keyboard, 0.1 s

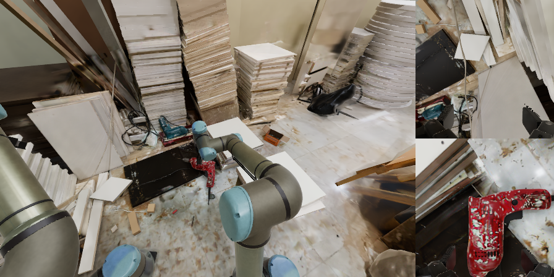R -20 821 638, 4 99 16, -22 16 -96, 88. L -678 425 375, 5 89 46, -100 2 7, 88. Camera 987, 1 71 70, 100 -2 0

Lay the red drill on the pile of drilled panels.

R> f5 w3
